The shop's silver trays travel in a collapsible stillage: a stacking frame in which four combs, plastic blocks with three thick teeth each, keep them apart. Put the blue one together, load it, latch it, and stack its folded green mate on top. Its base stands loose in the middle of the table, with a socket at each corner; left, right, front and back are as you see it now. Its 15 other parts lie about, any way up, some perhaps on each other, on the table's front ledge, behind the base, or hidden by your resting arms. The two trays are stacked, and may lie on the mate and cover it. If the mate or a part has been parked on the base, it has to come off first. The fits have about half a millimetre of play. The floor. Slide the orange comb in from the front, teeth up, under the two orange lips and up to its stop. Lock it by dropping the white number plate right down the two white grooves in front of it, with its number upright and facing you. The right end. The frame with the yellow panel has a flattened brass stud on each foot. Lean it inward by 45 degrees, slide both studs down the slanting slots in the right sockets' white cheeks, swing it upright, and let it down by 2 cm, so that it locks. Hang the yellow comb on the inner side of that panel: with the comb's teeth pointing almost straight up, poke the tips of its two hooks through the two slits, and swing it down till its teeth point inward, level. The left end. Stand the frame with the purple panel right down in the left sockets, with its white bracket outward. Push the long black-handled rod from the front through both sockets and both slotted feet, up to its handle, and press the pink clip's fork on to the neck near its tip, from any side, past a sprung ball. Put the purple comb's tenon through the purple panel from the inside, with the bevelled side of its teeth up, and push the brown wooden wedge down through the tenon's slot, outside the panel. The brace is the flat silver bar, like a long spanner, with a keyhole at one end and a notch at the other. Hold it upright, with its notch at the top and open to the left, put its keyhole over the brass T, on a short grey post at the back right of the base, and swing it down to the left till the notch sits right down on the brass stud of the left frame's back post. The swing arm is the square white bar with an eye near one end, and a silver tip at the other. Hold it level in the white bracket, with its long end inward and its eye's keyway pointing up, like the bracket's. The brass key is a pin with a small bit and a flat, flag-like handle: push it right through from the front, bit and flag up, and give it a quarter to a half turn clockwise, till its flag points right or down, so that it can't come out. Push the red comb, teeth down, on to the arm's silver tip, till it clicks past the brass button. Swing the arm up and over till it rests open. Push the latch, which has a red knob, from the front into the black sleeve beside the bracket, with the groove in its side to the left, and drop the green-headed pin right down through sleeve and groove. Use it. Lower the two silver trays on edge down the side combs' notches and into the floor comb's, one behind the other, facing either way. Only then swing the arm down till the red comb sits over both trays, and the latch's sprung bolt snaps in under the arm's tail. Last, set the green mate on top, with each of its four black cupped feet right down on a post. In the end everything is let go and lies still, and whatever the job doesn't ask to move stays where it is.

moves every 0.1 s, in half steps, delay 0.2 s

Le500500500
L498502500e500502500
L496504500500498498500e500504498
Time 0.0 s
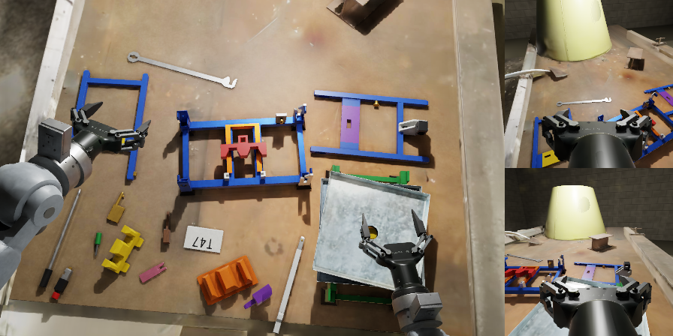C571 R572749310493525596600501507102e586726148 L441714351529560575593501463102e369665218

L492504501500496498500e500506498
L490506503500494498500e500506498
L490508503500494496500e500508498
L490510501498492496500e500510496
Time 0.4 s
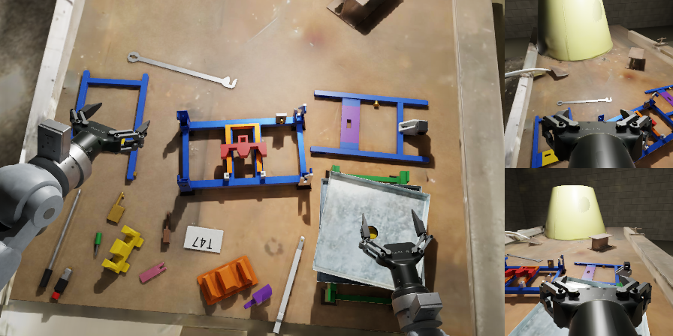C571 R572749310493525596600501507102e586726148 L441715351529560575593501464102e369665218

L488510501498492496500e500514498
L492512501500494496500e502516498
L492518501497492494500e502516500
L496518502497492494500e502518504
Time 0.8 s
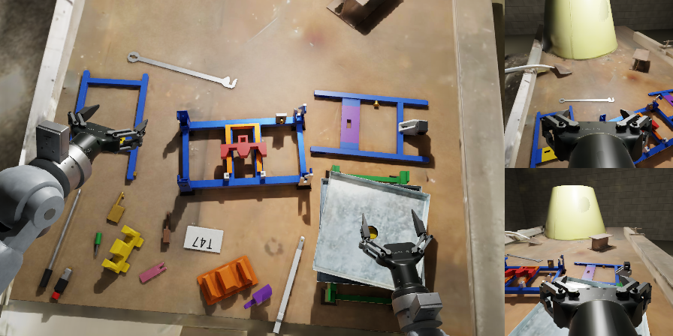C571 R572749310493525596600501507102e586726148 L439717352526560576595498469102e369668218

L500516504497492494500e503520506
L504518504497492492500e503520508
L509518505497492492500e503522510
L512522503497492494500e503522512
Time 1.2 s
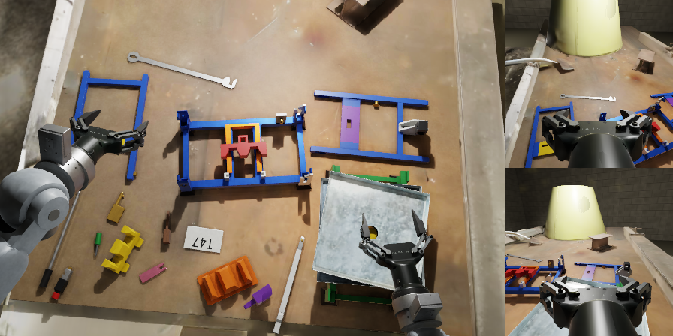C571 R572749310493525596600501507102e586726148 L439720352525560576596493474102e370671218

L519522504497494494500e504522516
L528522501495498493500e506522517
L530520503495498493500e506520521
L531520505495496494500e507518525
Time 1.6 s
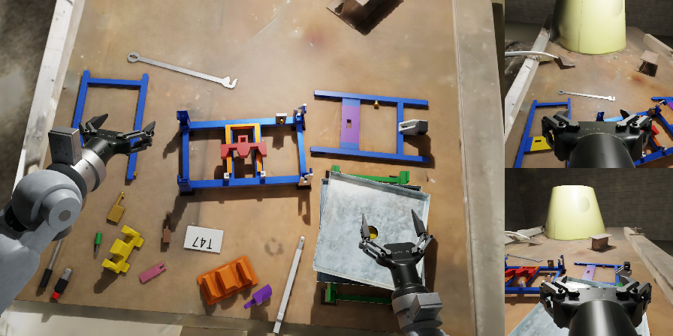C571 R572749310493525596600501507102e586726148 L442725352524561575597488479102e371676221

L535520504e507516529
L539518504496500498500e508512531
L542516501494502499500e508508535
L540514501e508504535
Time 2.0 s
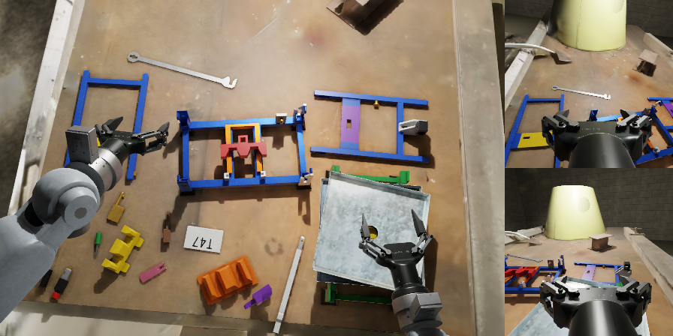C571 R572749310493525596600501507102e586726148 L449729353524563574597485481102e372679227

L538516502496502500500e508502535
L538514500494502503500e508500537
L532508502496502504500e508494537
L528508501496502504500e508490533
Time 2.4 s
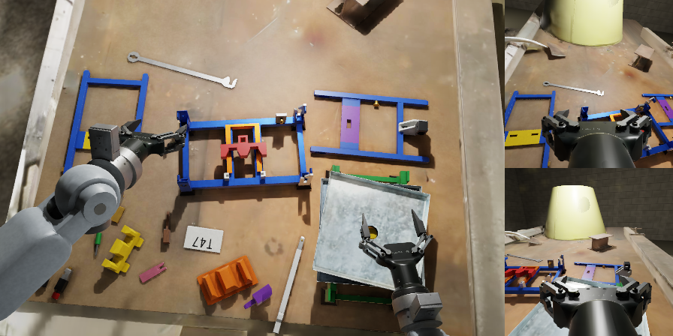C571 R572749310493525596600501507102e586726148 L457732353525565571597484480102e374680234

L524508499497502506500e508488533
L520506502499502508500e508484531
L516506500499502508500e507482529
L512506501499500508500e507482525
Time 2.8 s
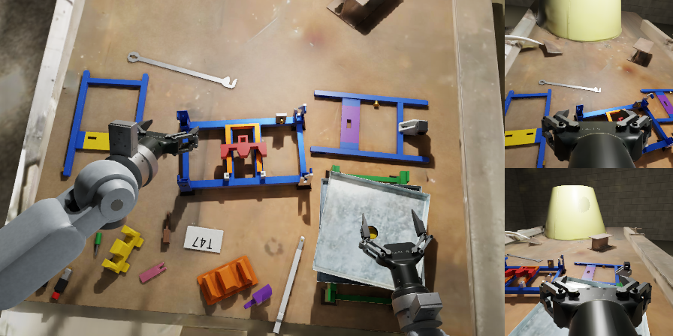C571 R572749310493525596600501507102e586726148 L462734353523568570597488479102e376678241

L508504501499500508500e507482523
L506502499499502508500e504480520
L500500500499500506500e504480516
L498502500499500506500e504484514
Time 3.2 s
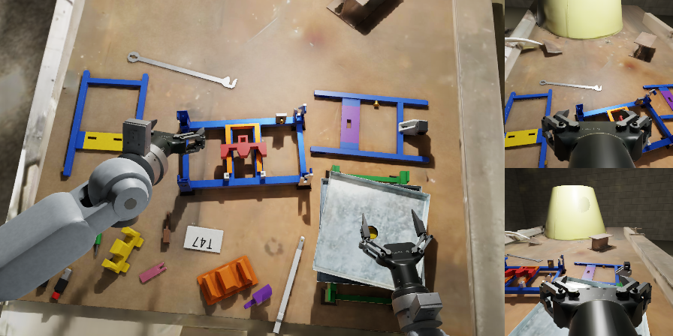C571 R572749310493525596600501507102e586726148 L464735353519570569598494479102e377674246

L498500502501500506500e504486514
L496500502501498506500e503488512
Le503492508
Le500494504
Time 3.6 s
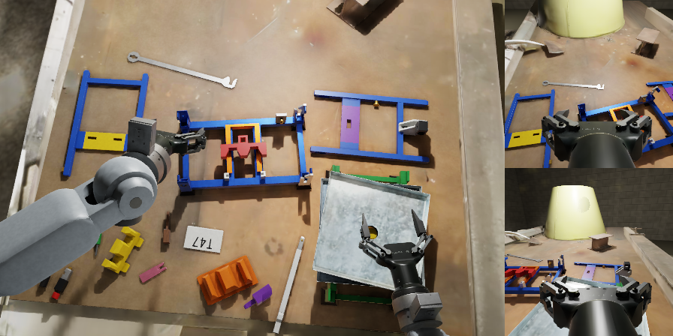C571 R572749310493525596600501507102e586726148 L464735354516571569598498479102e377671249

Le500498502
hold
hold
hold
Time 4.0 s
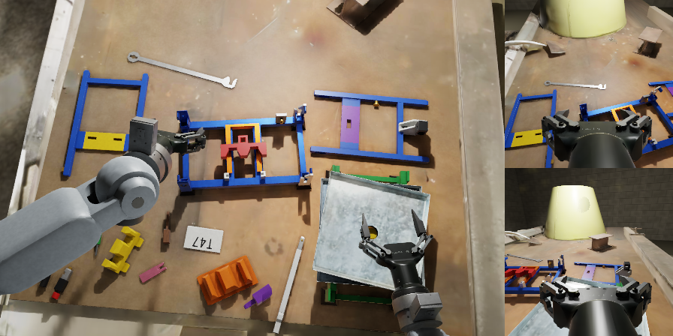C571 R572749310493525596600501507102e586726148 L463735354515571569598499480102e378670250

hold
L518516500496498500460
L532532502492494501460
L561562507486486504460
L578584509484480504472
L593594507482482502484
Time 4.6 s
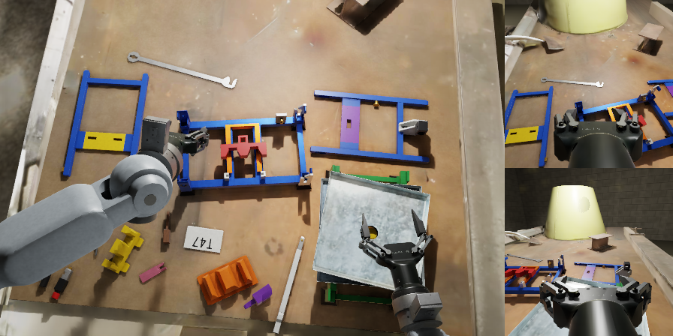C571 R572749310493525596600501507102e586726148 L469740354512574566599499484067e383673257

L584594512480478504492
L574582514482480504500
L562572513486484504500
L534552512490486503500e563506541
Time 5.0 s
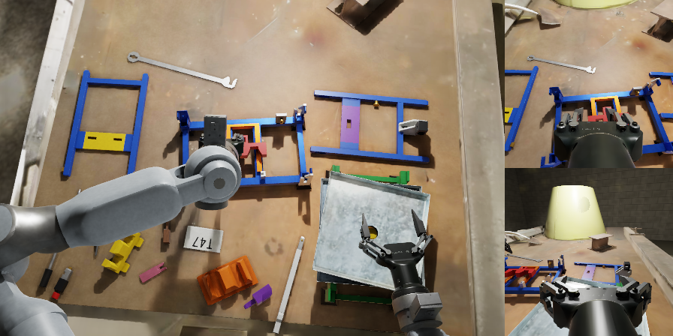C571 R572749310493525596600501507102e586726148 L488757355502582557600500497045e402682277

L523536507492490503500e544492529
L505512511
L498504504
L492500503
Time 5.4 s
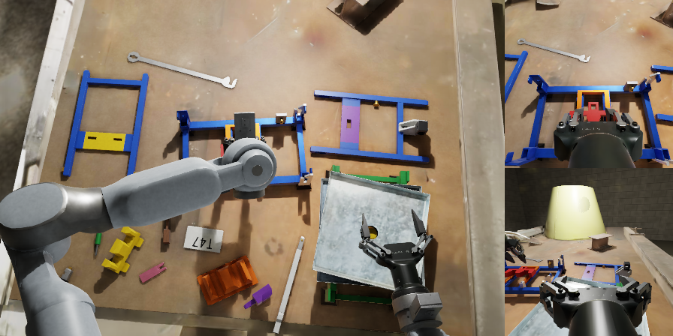C571 R572749310493525596600501507102e586726148 L497767356496586551600501505045e415685286

L494500503
L494500503
L494500503
L494500503
L496500502
hold
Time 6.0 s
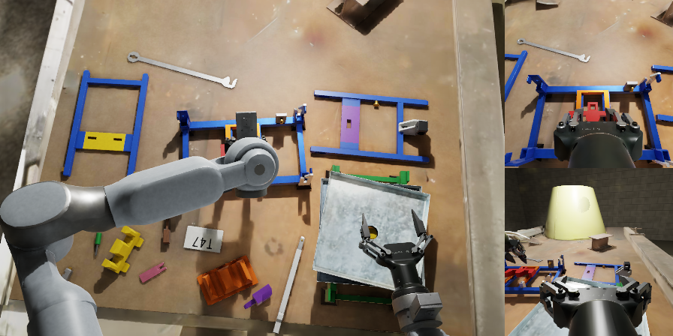C571 R572749310493525596600501507102e586726148 L497767357496586551600502505045e416685286

hold
hold
L500512502500502498500
L499524506
L495528507
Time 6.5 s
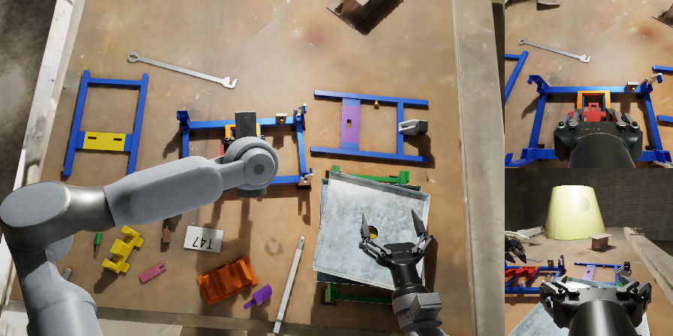C571 R572749310493525596600501507102e586726148 L497767357496586551600501505045e416685286

L499524508
L503520508
L503518506e507494505
L503516506e505492506
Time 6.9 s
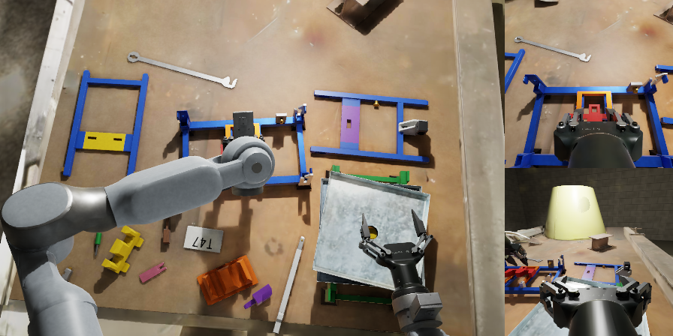C571 R572749310493525596600501507102e586726148 L496772359497586551600501505045e416686286

L503510508
L501512508
L503514508
L504512502
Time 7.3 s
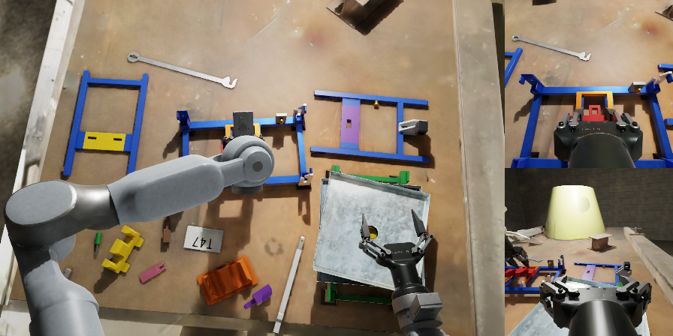C571 R572749310493525596600501507102e586726148 L496774361497586551600501505045e417686287

L504506498
L504502498
L504502498
L504502498
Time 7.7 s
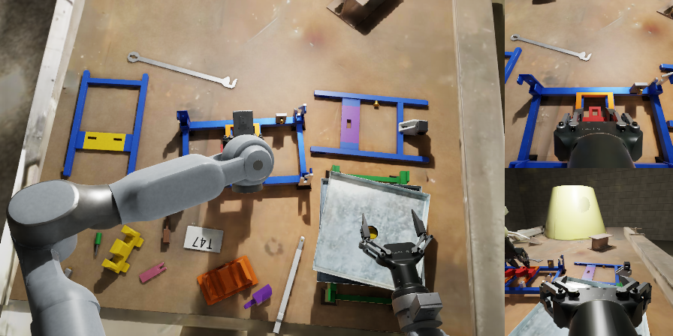C571 R572749310493525596600501507102e586726148 L495776361496586551600501506045e418687287

L504502498
hold
L502500500500502500460
L502500500500500500460
L500500500500500500467
L498500500500500500477
L498500500500500500476
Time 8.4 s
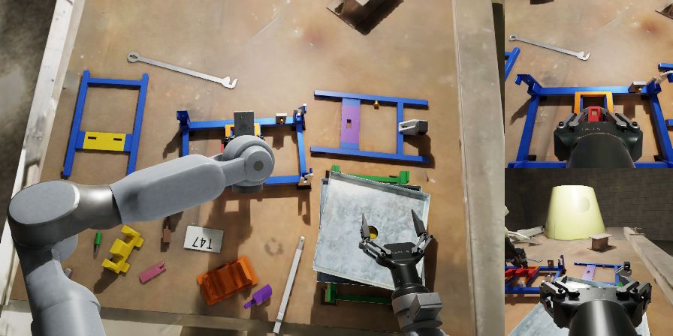C571 R572749310493525596600501507102e586726148 L496776361497586551600501505024e418687287

L498500500500500500476
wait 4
L498486500
L498472500
L500452502
L500444502502502500490
L487458495502514500490
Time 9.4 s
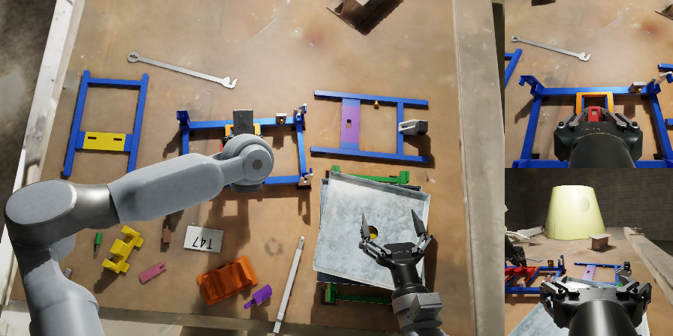C571 R572749310493525596600501507102e586726148 L495773361497586551600501504024e416685286

L474474485502524498490
L451478475502536500490
L446472466502548502490
L437468463502552502490
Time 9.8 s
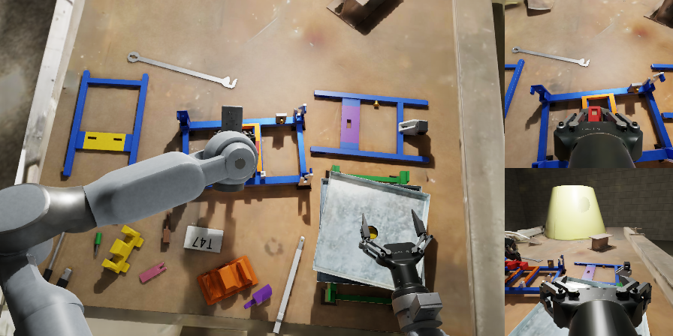C571 R572749310493525596600501507102e586726148 L491766359504586552600501491024e407680282

L439468461502552500490e414436421
L441470462502548502490e431436427
L444472466502546502490
L452474469500544502490
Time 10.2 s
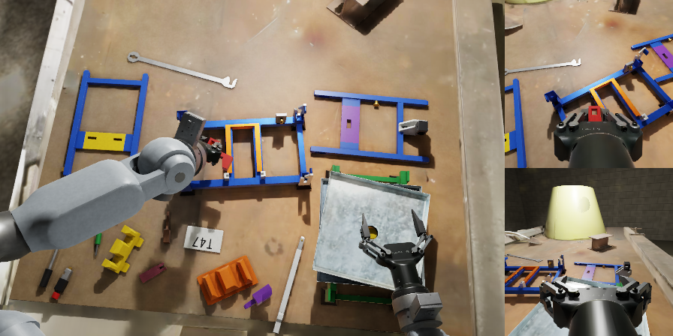C571 R572749310493525596600501507102e586726148 L480761352521585549591502458024e390671269

L451474473498540502490
L455474477500540500490
L450476482500540502490
L449480478498544502490
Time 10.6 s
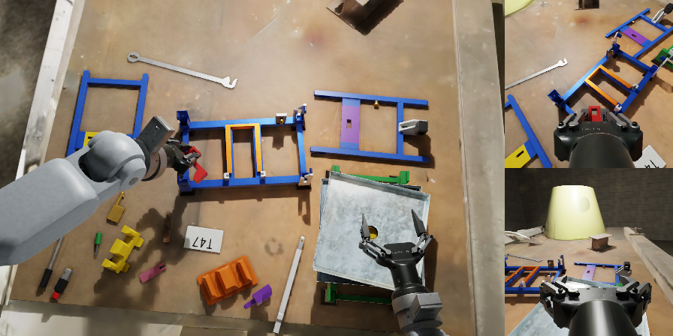C571 R572749310493525596600501507102e586726148 L468755344536585537568503427024e380661256

L451476479498548500490
L447486480498546500490e497476494
L450492484500544502490e502478504
L456506485498540502490
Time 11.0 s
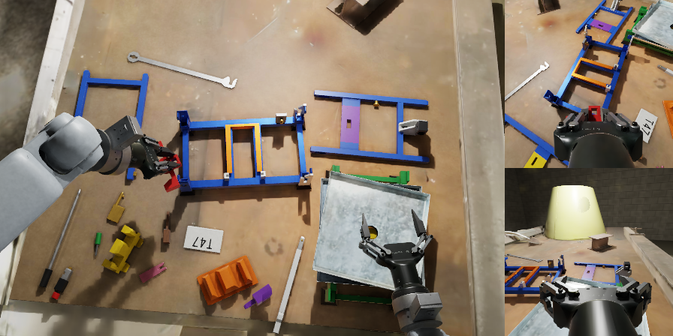C571 R572749310493525596600501507102e586726148 L459752337546586521538502407024e377658250

L467514490498534500490
L467534490500530502490
L468550486498530502490
L472572485496528500490
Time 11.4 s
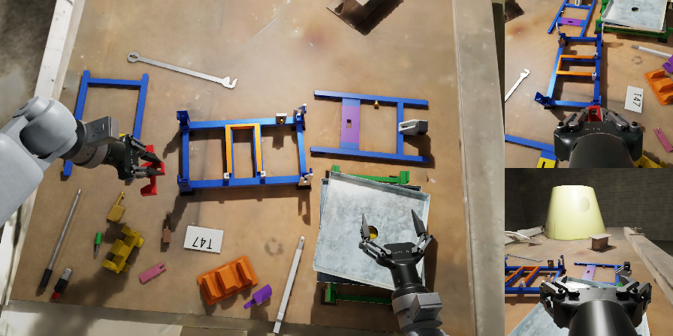C571 R572749310493525596600501507102e586726148 L451753333549587507512501401024e378655252

L475588491498526500490
L475592489498522502490
L479584494500518502490
L486558500500512500490
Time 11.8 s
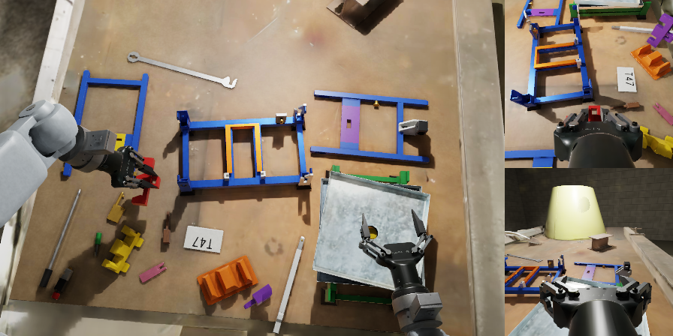C571 R572749310493525596600501507102e586726148 L445769329549587494488500401024e383658260

L488540499500506500490
L494516505
L500504502
L505498506
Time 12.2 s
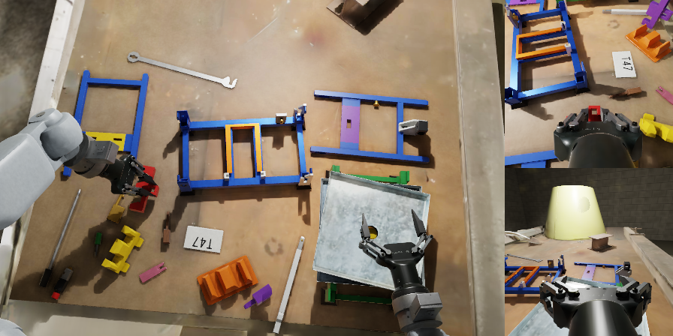C571 R572749310493525596600501507102e586726148 L442780327548587490481499402024e386662265

L505498506
L504498504
L502498504
L502498504
L502498504
L502498504
L502498504
L502498504
L504498504
L502498502
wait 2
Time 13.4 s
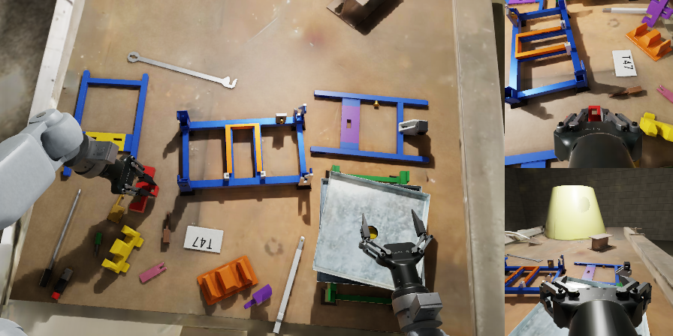C571 R572749310493525596600501507102e586726148 L442781328548587490480499402024e386662265

L502506500
L502512500
L502516500
L500516500
L500512500
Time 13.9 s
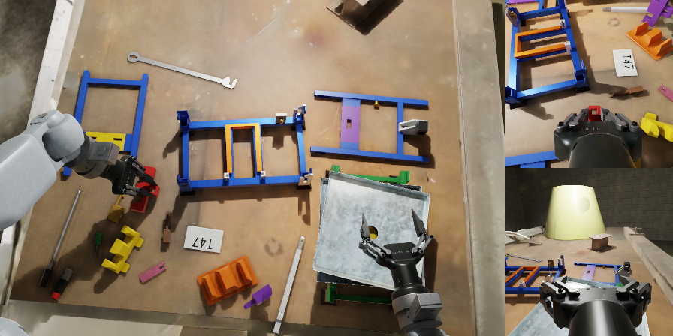C571 R572749310493525596600501507102e586726148 L443782328548587490480500402024e387662266

L500512498
L500514498
L500512498
L500506498
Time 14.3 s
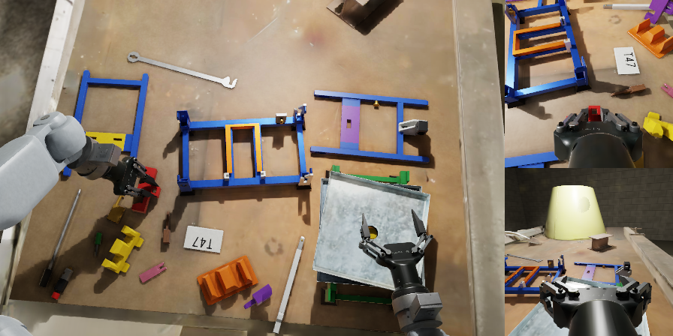C571 R572749310493525596600501507102e586726148 L443784328548587490480500402024e388663266

hold
hold
hold
L500502498500502498520
L500502500500502498520
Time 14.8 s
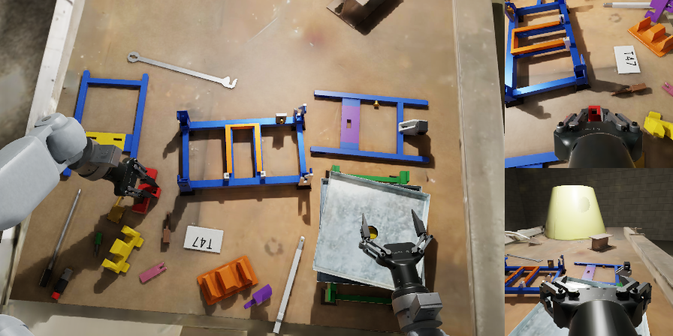C571 R572749310493525596600501507102e586726148 L443785328548587490480500402024e388664267

L498502500498500500517
L500500500498500500506
hold
hold
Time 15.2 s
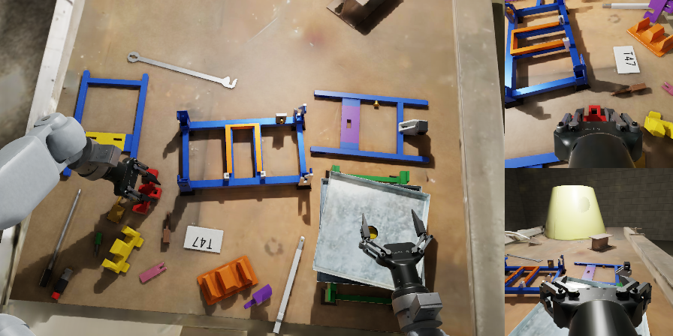C571 R572749310493525596600501507102e586726148 L443786328549587489480500402042e388664267

hold
L492488501
L486474502
L477456509
L473450507
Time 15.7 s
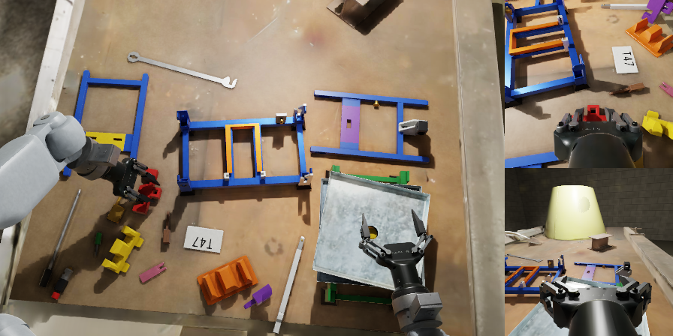C571 R572749310493525596600501507102e586726148 L442784328549587489479499402043e388663267

L477460509
L484472504
L492486501
L496494502
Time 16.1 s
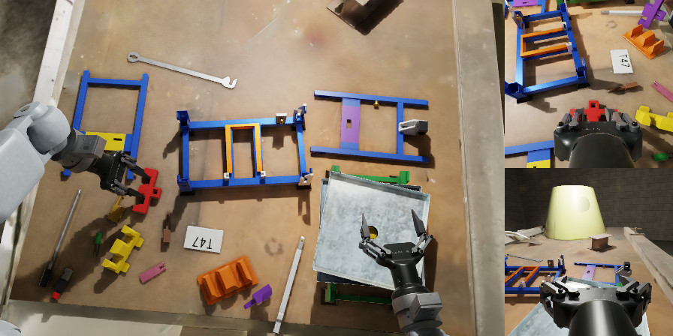C571 R572749310493525596600501507102e586726148 L437776329549587489480499402043e386661264

hold
hold
L511496489500506500500
L523494475498514498500
L552488448495530493500
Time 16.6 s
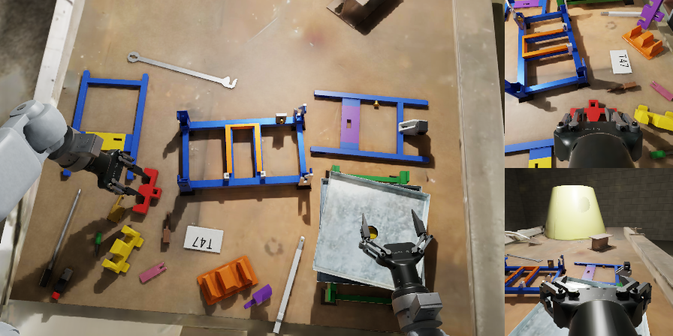C571 R572749310493525596600501507102e586726148 L437775329549587489479499402043e385660263

L572484429493540491500
L589484415493548489500
L594484409490552487500
L598496404490554487500
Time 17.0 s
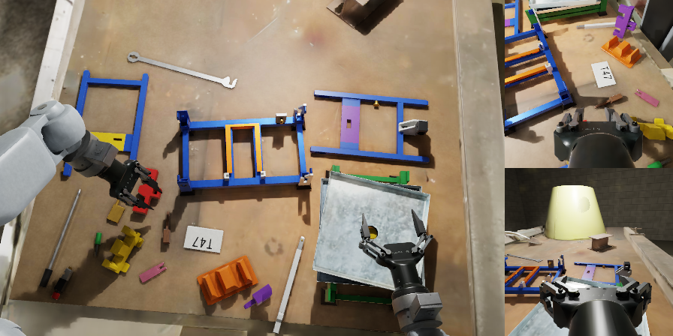C571 R572749310493525596600501507102e586726148 L448773317549584474457497410043e387660266

L596508404490554487500
L588518407489552489500
L581522414491548491500
L566522430493538491500
